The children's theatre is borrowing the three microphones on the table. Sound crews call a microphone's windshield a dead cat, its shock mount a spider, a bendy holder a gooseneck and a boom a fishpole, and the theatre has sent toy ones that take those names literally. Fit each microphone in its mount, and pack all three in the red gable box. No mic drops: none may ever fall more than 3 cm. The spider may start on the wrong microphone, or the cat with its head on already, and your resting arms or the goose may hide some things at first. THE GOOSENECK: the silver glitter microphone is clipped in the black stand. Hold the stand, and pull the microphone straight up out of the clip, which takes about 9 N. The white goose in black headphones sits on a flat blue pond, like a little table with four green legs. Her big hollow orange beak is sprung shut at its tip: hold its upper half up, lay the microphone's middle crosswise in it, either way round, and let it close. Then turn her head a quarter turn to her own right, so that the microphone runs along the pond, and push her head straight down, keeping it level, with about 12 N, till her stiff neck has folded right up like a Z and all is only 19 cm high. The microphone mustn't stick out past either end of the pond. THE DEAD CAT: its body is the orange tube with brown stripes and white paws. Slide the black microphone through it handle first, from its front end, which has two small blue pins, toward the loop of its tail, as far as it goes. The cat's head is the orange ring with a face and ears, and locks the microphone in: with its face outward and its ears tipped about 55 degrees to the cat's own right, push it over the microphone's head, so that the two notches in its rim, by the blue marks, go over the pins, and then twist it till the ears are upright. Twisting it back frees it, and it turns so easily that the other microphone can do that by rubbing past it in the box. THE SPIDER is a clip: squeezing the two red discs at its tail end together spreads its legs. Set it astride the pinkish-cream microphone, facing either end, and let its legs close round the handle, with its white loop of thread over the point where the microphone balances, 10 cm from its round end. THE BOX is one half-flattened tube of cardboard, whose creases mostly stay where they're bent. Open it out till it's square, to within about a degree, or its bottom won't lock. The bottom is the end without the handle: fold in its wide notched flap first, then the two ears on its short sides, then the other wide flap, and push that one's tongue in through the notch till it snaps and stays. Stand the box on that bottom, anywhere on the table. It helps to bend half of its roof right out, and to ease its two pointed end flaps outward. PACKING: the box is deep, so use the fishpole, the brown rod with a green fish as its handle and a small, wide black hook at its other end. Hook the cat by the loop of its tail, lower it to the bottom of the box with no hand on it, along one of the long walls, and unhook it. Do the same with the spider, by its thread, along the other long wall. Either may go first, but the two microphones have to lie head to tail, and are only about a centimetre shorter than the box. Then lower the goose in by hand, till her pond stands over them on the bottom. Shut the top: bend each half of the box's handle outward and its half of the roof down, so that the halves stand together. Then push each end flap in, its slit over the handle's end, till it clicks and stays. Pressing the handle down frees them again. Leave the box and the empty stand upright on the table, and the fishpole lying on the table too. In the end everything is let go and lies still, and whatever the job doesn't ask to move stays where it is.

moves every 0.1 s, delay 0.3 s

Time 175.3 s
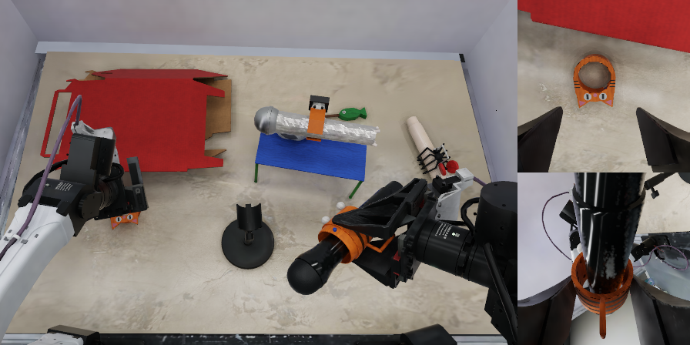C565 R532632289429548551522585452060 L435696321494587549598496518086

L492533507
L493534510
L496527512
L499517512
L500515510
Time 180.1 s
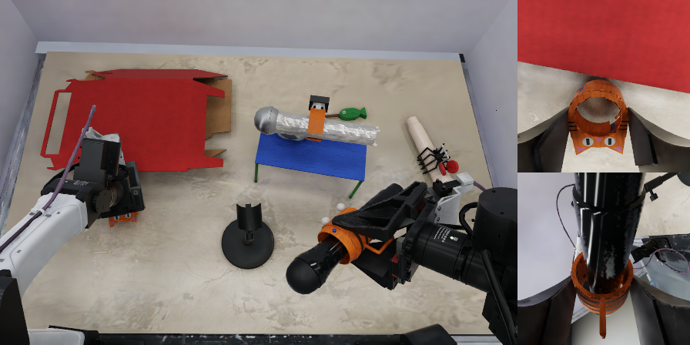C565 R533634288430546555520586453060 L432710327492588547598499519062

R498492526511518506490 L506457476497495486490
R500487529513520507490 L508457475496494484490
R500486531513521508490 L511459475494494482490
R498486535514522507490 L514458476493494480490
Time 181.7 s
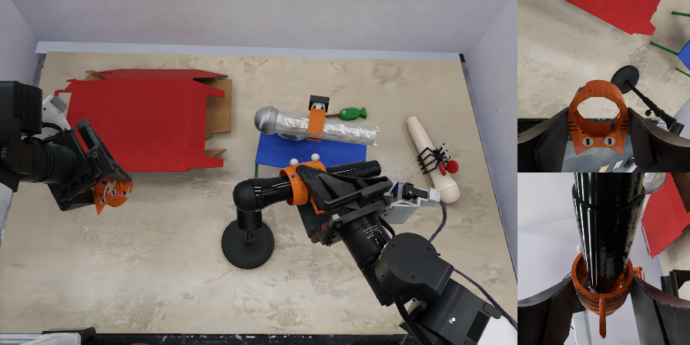C565 R519635311464510593493599487060 L443663318529587540579455541062

R493466532517517511490 L521469496492495479490
R490462533518518512490 L521467498492495478490
R486465535516516511490 L523465500493495478490
R485463535516514512490 L524465501493495477490
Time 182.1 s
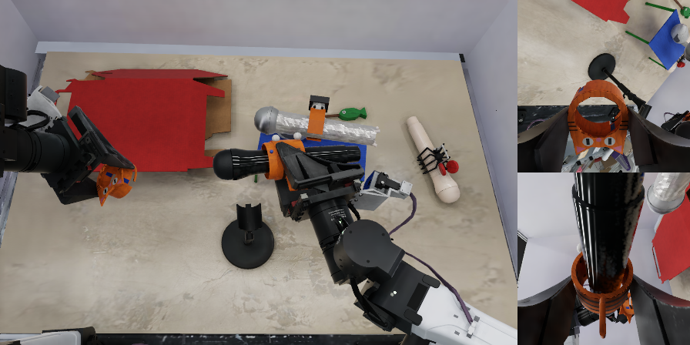C565 R512636322477499597489599498060 L448653319541583538569445546062

R487465534514513511490 L524465501493495477490
R496469523511510509490 L527462505494496476490
R505473513508508507490 L530460508494497475490
R512475504506506505490 L529464508495498477490
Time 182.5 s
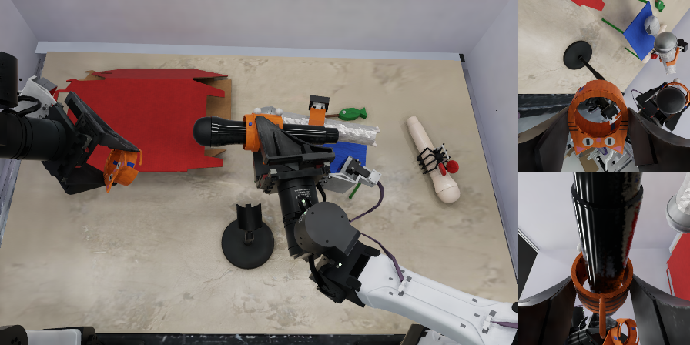C565 R504635334490489599486598510060 L453644321551577538557437553062

R512476502505505504490 L529464511495498477490
R510480502504504503490 L528465512496498477490
R509482503504504502490 L525464515498497478490
R509483503503503502490 L520471511499498482490
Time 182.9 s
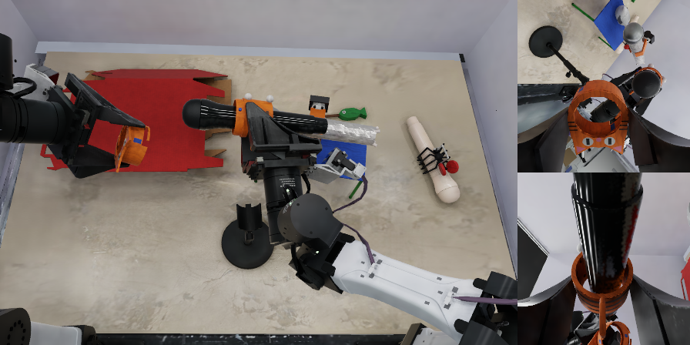C565 R501633337494483598482597516060 L459634324562569538542430558062

R508484503503503502490 L517476511499499485490
R508485503503503502490 L515480512499499487490
R508485503503503502490 L514482513499500488490
R508485503503503502490 L512485512499500488490
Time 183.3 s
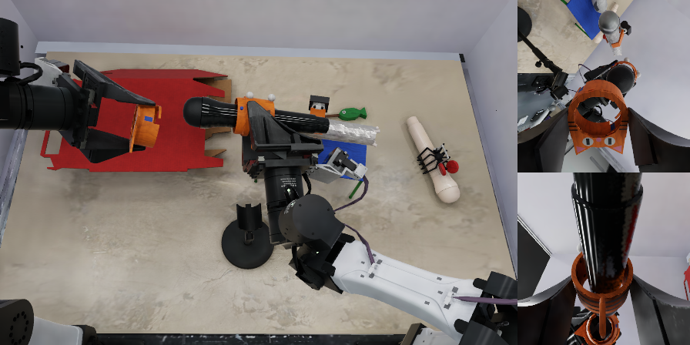C565 R502632337495482598481597517060 L465627329570561539528428563062

R508485503502503501490 L511485509500500489490
R508486503502503501490 L510486507501501490490
R507487503502503501490 L510487506501501491490
R507488503502503501490 L510488506501502491490
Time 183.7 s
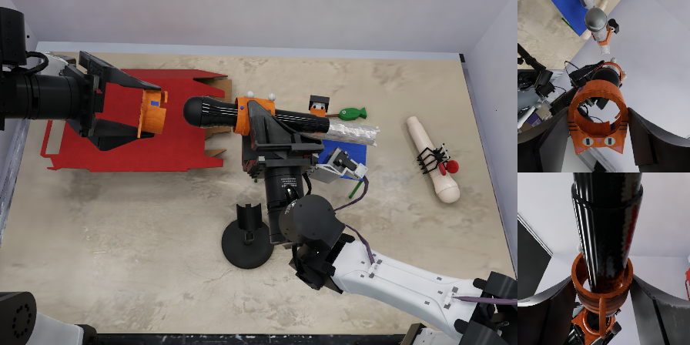C565 R502631337495482598481597517060 L467625333572557539521428566062

R507488503502503501490 L509490506500502492490
R507488503502503501490 L508491504501502493490
R507488503502503501490 L506492501501503494490
R507489503502503501490 L505491499502503495490
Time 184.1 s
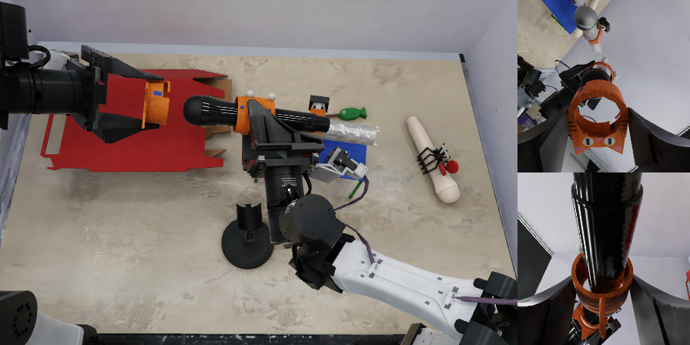C565 R502631337495481598481597517060 L469623335574554541516427567062

R507489503502502502490 L505491497502504495490
R507489503502502502490 L505492497503504495490
R507489503501502501490 L505492497503504496490
R506489503 L504492497503504496490
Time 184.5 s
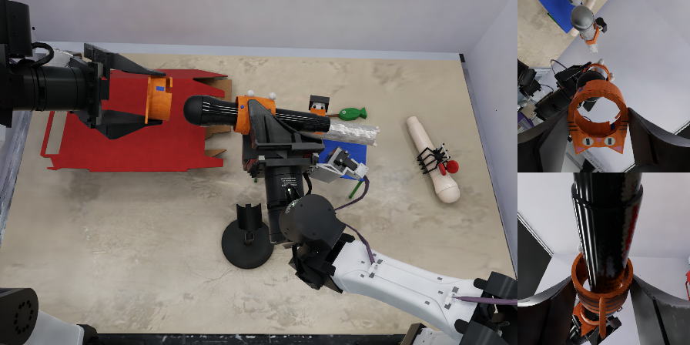C565 R502631337496481598481597518060 L470623336574553541514428568062

R506489502 L504493497502504496490
R506489502 L504493497502504496490
R506490502 L505493497502504496490
R506490503 L505493496502504496490
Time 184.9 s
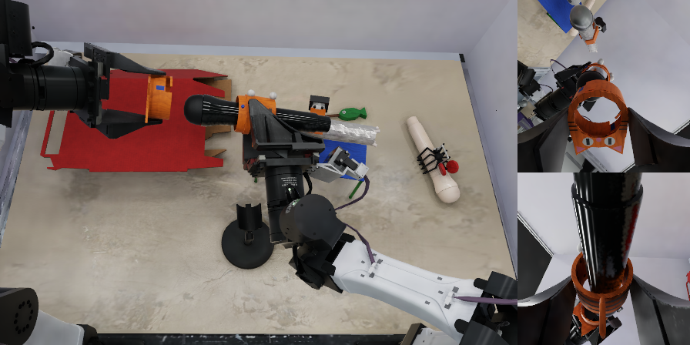C565 R502630337496481598481597518060 L470622337574553541514428568062

R506490502 L504493496502504496490
R506490502 L504493496502503496490
R506490502 L504493496502503496490
R506490502 L504493496502504496490
R506490502 L504493496502504496490
R506490502 L504493496502504496490
R505492502 L505493496502504496490
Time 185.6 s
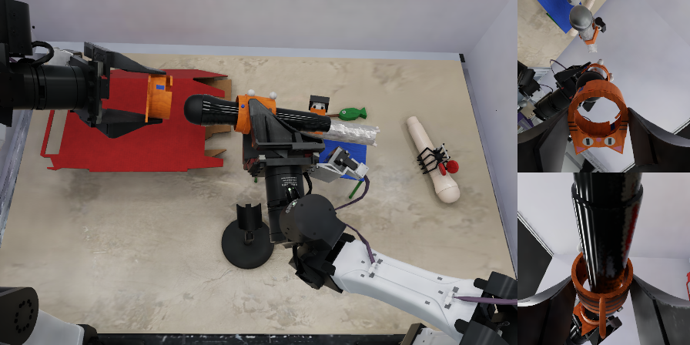C565 R502630337496481598481597518060 L470622337574553541513428568062

R503495501 L505493496502504496490
L504493496502504496490
L504493496502504496490
L504493496502504496490
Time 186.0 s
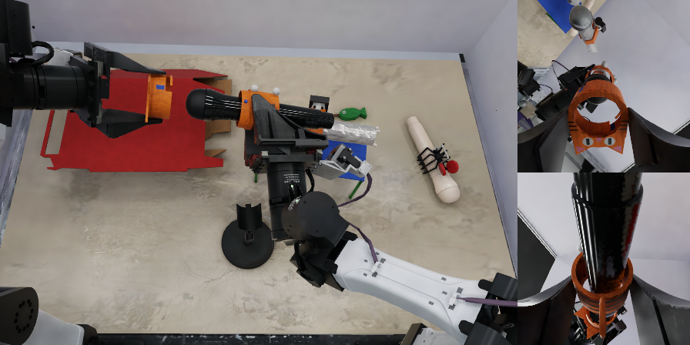C565 R503628338497480598480596519060 L470622337574553541513428568062

L504493496502504496490
L504493496503504496490
L504494496502503496490
L504494497502503497490
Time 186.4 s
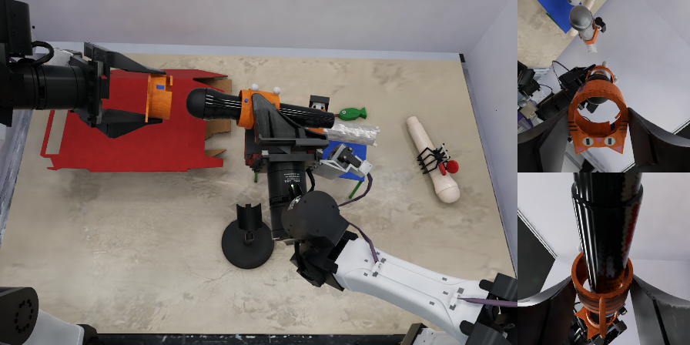C565 R503628338497480598480596519060 L470622337575552541513428568062

L503495497502503497490
L503495497502503497490
L503495497502503497490
L503496497502503497490
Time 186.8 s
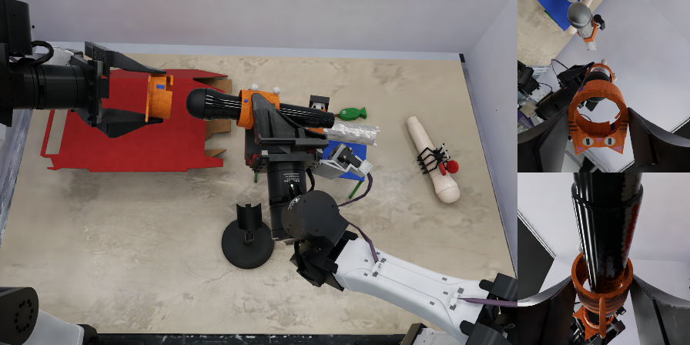C565 R503628338497480598481596519060 L470622337576551540513428568062

L502496497502502498490
L502496498502502498490
L503496497502502498490
L503496497502502498490
L502496497502502498490
L502496498502502498490
L502496498502502498490
L502496497502502498490
L502496497502502498490
L502496498502502498490
L502496497502502498490
L502496497502502498490
L502496497502502498490
L502496497502502498490
L502496497502502498490
L502496497502502498490
L502497497
L501498497
L501500497
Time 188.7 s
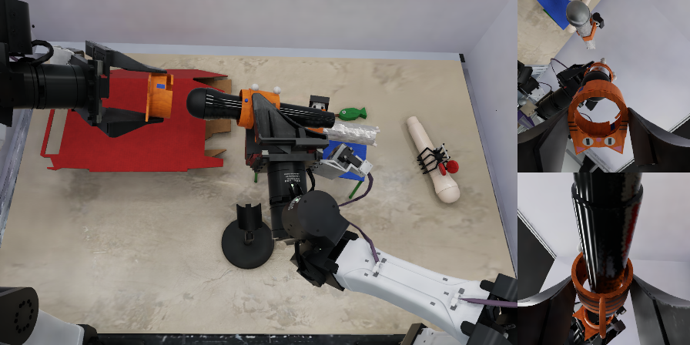C565 R503628338497480598481596519060 L470621336576550540513427567062

L501500497
L501500497
L500501497
L500501497
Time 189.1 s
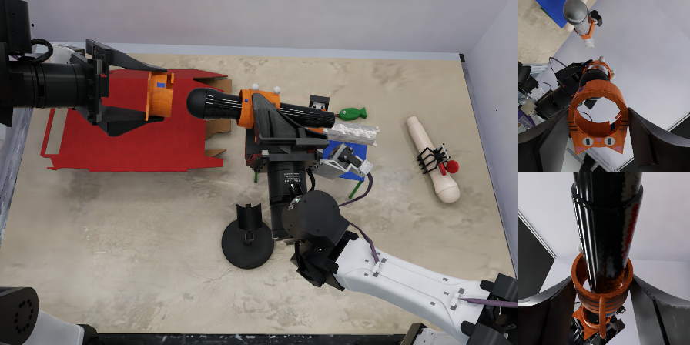C565 R503628338497480598481596519060 L471620337577549540513426566062

L500501497
L506505498
L512510499
L517511499
L518508499
L518503501503497500490
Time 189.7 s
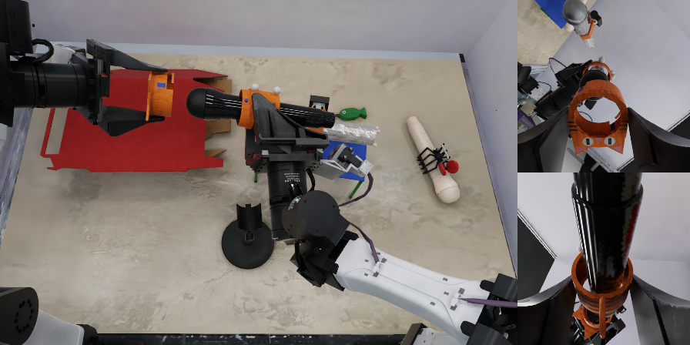C565 R503628338497480598481596519060 L471622337578549540513426566062

L518501503503496501490
L520501504503495501490
L521501505503495501490
L519503505503493501490
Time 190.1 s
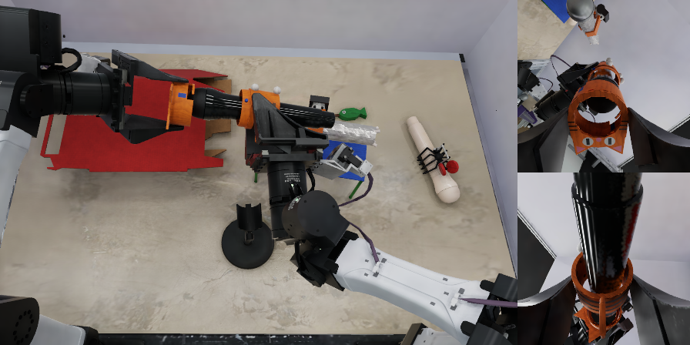C565 R503628338497480598481596519060 L478625335580549536514427567062

L517502504503490501490
L514500503504486500490
L513499501505483499490
L512499501505483498490
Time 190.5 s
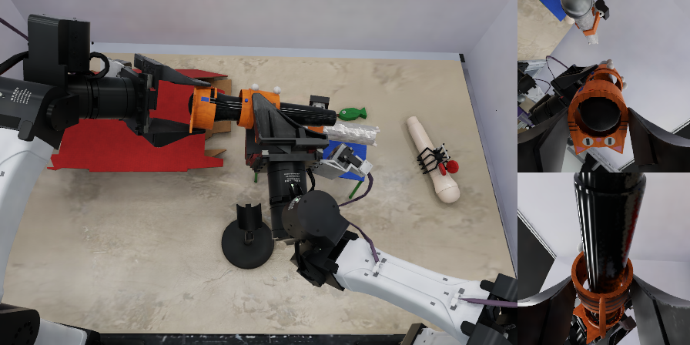C565 R503628338498480598481596519060 L486627335580548536514427567062

L513499501504484497490
L516502501502489498490
L517505501500494499490
L517507501498497500490
